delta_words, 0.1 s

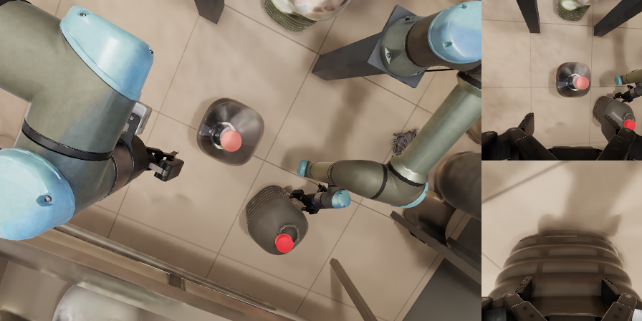R 346 1404 -548, -43 82 -37, 66 0 -75, 88. L -140 543 -96, 10 99 -5, 90 -12 -42, 87. Camera 1531, 4 97 -22, 100 -5 0

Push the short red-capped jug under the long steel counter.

R left 7 up 9 near 8 tipnear 1 L right 0 tipaway 0 open 1
